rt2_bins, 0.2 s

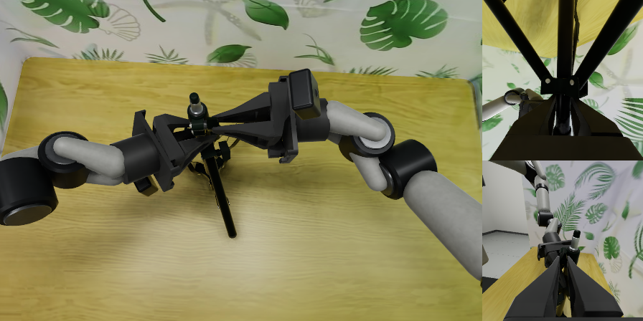R 401 -91 291, -8 100 5, 99 8 10, 12. L 417 -61 220, 50 -76 -41, 84 55 0, 22. Camera 227 -123 696, 30 1 -95, 2 -100 -1

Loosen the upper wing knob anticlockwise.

0 128 128 128 128 130 127 255 127 127 128 128 128 127 255
